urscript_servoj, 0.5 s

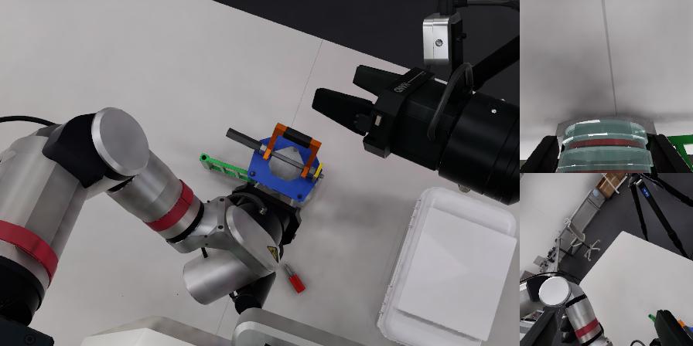R joints -57 -67 35 -116 -115 35 -86, 365 -5 461, 16 94 -31, 62 -34 -71, 87. L joints -72 23 -113 -90 11 65 148, 280 38 33, 50 -7 -87, 13 99 -1, 82. Camera 165 19 1067, 15 5 -99, 33 -94 0
servoj([-0.9973, -1.1637, 0.6128, -2.0293, -2.0027, 0.6081, -1.4947]) # right
rq_move(4) # right
servoj([-1.2642, 0.4006, -1.9679, -1.5698, 0.1924, 1.1298, 2.5807]) # left
rq_move(19) # left

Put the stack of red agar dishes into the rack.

rq_move(0) # right
servoj([-1.2479, 0.3693, -2.0699, -1.6844, 0.1366, 1.2626, 2.4486]) # left
rq_move(18) # left
